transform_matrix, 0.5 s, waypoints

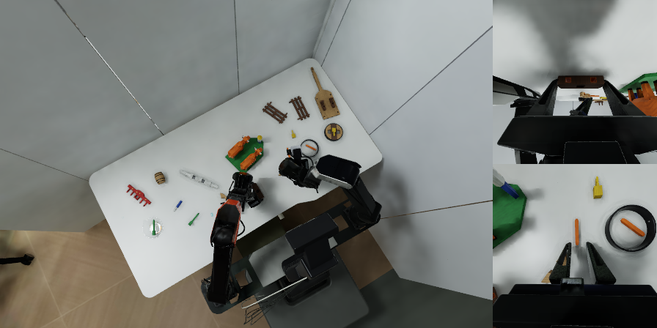R 339 -189 23, 62 -19 -77, -29 -96 0, 24. L 282 12 14, 2 -51 -86, 100 4 0, 74. Camera 119 148 1462, 20 -10 -98, -46 -89 0
right matrix: 0.732 -0.292 0.616 0.339 -0.224 -0.957 -0.187 -0.189 0.644 -0.001 -0.765 0.023; gripper: 0.024
left matrix: -0.033 0.999 0.024 0.282 0.861 0.041 -0.507 0.012 -0.507 0.004 -0.862 0.014; gripper: 0.074

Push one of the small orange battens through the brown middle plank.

right matrix: 0.733 -0.290 0.615 0.346 -0.225 -0.957 -0.183 -0.190 0.642 -0.004 -0.767 0.013; gripper: 0.000
left matrix: -0.033 0.999 0.024 0.282 0.861 0.041 -0.506 0.012 -0.507 0.004 -0.862 0.014; gripper: 0.034
